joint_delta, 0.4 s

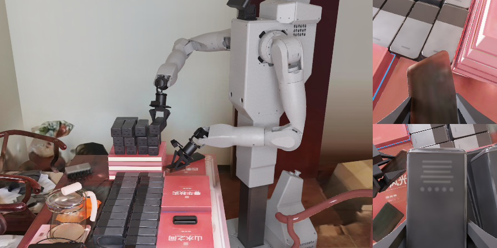R joints -68 -61 93 113 -70 -50 2, 508 -149 280, 21 36 -91, 83 -56 -3, 54. L joints -9 7 -33 -98 28 34 -41, 471 -1 90, 70 -1 -71, -1 -100 0, 46. Camera 1053 1762 996, -32 -88 -34, -94 34 0

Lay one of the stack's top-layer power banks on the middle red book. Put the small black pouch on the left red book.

R479496502504495501503460 L494508498473510513487456
